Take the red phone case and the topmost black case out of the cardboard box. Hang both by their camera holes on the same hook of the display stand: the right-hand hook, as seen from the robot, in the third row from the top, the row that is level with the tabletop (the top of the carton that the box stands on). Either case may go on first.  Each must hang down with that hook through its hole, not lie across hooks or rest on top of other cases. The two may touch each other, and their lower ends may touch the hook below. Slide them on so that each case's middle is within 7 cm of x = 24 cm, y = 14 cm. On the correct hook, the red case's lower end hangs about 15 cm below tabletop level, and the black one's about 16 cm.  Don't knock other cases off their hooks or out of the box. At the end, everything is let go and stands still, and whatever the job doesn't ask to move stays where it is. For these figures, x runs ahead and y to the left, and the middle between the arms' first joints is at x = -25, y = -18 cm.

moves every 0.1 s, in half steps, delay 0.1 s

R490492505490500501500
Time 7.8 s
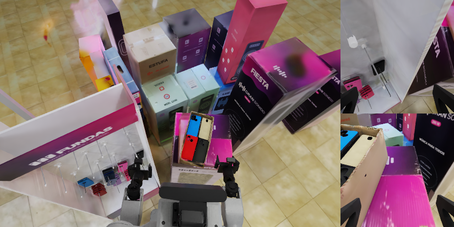C560 R583795343508536593600500492089e565786185 L457797333507562578600498493089e451780183

R479488510482500501500 L492498501
R456480525476498502486 L492498501
R435480537474498504486 L494498500
R448486534482498503493
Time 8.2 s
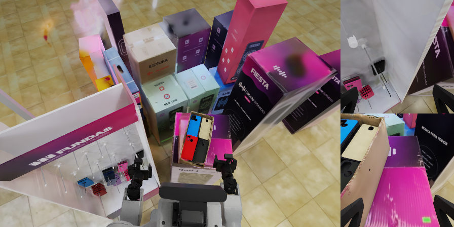C560 R578795344508550586600500492079e564788191 L457797333507562578600498493089e451780183

R452488534486500501479e487520561
R446500530478500500478e577518566
R438502531478498502488
R435504539478498500489e689508610
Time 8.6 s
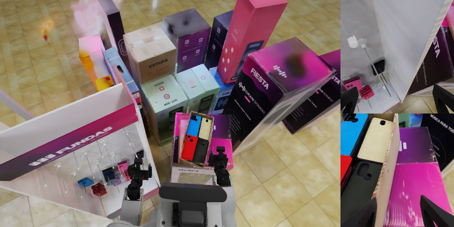C560 R567792349506559581600502491051e564791202 L457797333507562578600498493089e451780183

R435514541474502496488e648508627
R425518542474502496493e598508627
R415518544482506497500e516512609
R423516546490510497500e452514580
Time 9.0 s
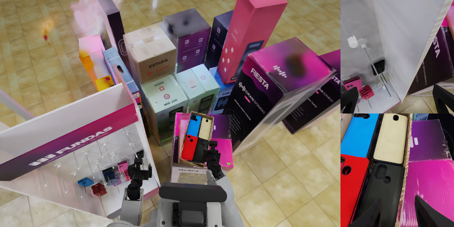C560 R557794355508567574599502487039e580793216 L457797333507562578600498493089e451780183

R435510541498510502500
R457508521500508502500
R471512514500508500500
R475512516500506500500e432502503
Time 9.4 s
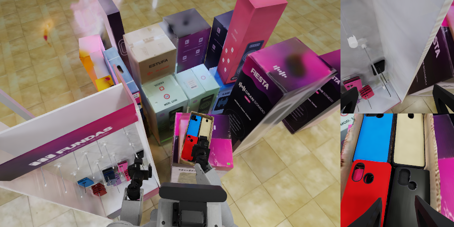C560 R546796361512569571598502482039e570795225 L457797333507562578600498493089e451780183

R475508516500506500500e426500502
R467506509
R476510506498504502500
R488512507e462498501
